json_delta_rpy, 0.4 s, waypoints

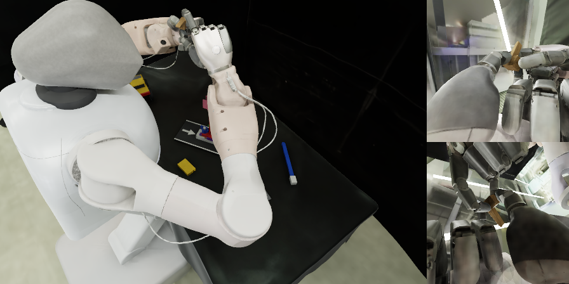R 347 12 545, 13 99 4, -18 7 -98, 36, tips -48 -74 200, -44 -118 199, -22 -78 97, -3 -80 91, 16 -85 80. L 343 15 550, -60 -55 59, 59 -79 -13, 13, tips -40 85 192, -40 108 193, -25 78 97, -3 80 93, 15 86 83. Camera -18 -594 950, 36 49 -79, 80 -61 -1

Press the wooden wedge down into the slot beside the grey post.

{"right": {"position": {"x": -4.1, "y": -37.0, "z": -1.8}, "rotation": {"roll": 0.0, "pitch": 0.1, "yaw": -0.1}, "grip": 0.40}, "left": {"grip": 0.00, "thumb": {"thumb_x": -0.1, "thumb_y": -0.1, "thumb_z": 0.1}, "index": {"index_x": 0.0, "index_y": 0.1, "index_z": 0.0}, "middle": {"middle_x": 0.0, "middle_y": 0.0, "middle_z": -0.1}}}
